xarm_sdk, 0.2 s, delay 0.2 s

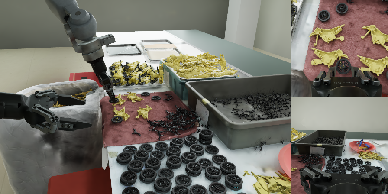R 428 -223 186, 96 12 -26, 12 -99 -1, 102. L 506 189 34, 31 5 -95, 17 -99 0, 39. Camera 453 -701 421, 19 90 -39, 98 -20 0
right.set_servo_cartesian([428.1, -222.5, 185.9, -177.0, -75.2, 4.3])
right.set_gripper_position(850)
left.set_servo_cartesian([505.9, 188.7, 33.6, -179.9, -18.2, 9.8])
left.set_gripper_position(326)

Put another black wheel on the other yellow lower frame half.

left.set_servo_cartesian([503.7, 187.8, 26.2, -179.9, -18.1, 9.7])
left.set_gripper_position(259)
